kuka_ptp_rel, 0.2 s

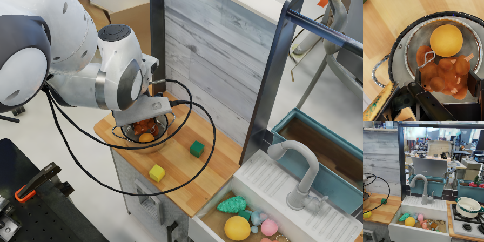R joints 11 59 4 -97 -24 160 -27, 621 173 203, 10 -5 -99, -88 47 -11, 60. Camera 255 -349 1078, 41 42 -81, 71 -70 0

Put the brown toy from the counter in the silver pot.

PTP_REL {A1 -0.23, A2 0.13, A3 0.18, A4 0.17, A5 0.08, A6 -0.10, A7 -0.52}
GRIP(70.1)
